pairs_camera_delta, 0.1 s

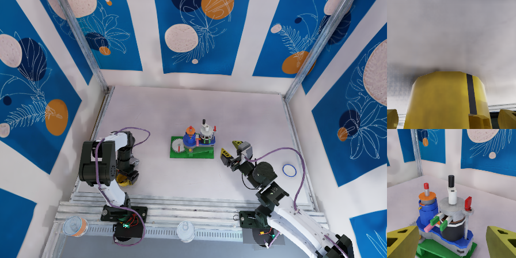R 150 79 846, -56 -69 46, 83 -46 33, 55. L -345 245 978, -21 86 46, 93 32 -19, 82. Camera 991, 3 -55 -84

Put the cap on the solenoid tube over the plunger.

R: position x=+0 y=+0 z=+0 rotation rx=-0.1 ry=+0.0 rz=+0.0 grip=+1 | L: grip=-3
